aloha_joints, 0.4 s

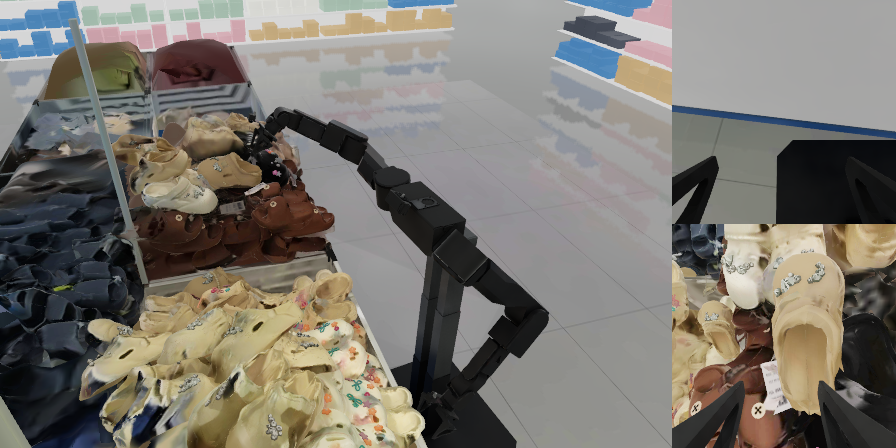R joints -83 93 59 -55 -92 33 69, 451 -731 1317, 72 -3 -69, -7 -100 -4, 57. L joints -43 -9 5 87 9 -6 2, 206 280 713, 71 -1 -70, -1 -100 0, 99. Torso joints 20. Base. Camera 902 1136 2191, -33 -77 -55, -92 40 0
[-0.759, -0.161, 0.087, 1.510, 0.152, -0.103, 0.027, 0.99, -1.453, 1.626, 1.027, -0.953, -1.610, 0.581, 1.212, 0.57, 0.020, 0.000, 0.000, 0.000]

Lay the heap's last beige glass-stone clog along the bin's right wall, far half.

[-0.759, -0.161, 0.087, 1.510, 0.152, -0.103, 0.027, 0.99, -1.401, 1.626, 1.118, -0.965, -1.596, 0.579, 1.036, 0.58, 0.020, 0.000, 0.000, 0.000]
